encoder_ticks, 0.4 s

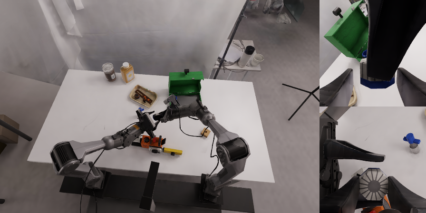R joints 39 97 -63 66 53 -59, 291 -4 216, 7 82 -56, 73 -43 -54, 34. L joints -51 81 -36 -27 -22 52, 290 16 199, 72 -59 -37, -69 -54 -49, 51. Camera -150 -30 1059, 51 2 -86, 6 -100 1
2492,3150,1327,2796,2649,1373,34,1472,2972,1635,1741,1795,2644,51

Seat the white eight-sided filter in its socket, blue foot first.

2488,3149,1329,2796,2650,1372,0,1455,2902,1675,1657,1814,2715,51
